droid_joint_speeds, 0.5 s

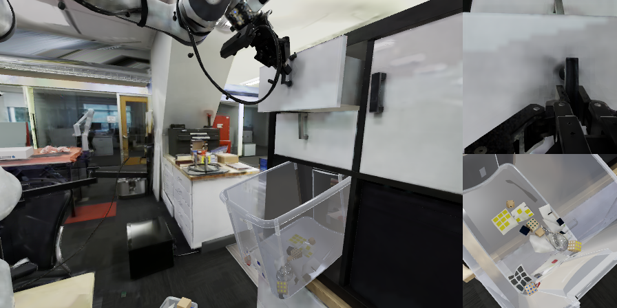R joints -4 -9 5 -99 -2 141 4, 681 19 681, 77 -2 -64, 2 100 -1, 14. Camera 235 -459 521, 48 86 -15, 87 -49 2

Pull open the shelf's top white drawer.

[0.03, -0.53, -0.03, -0.44, 0.04, -0.09, -0.01, 1.00]
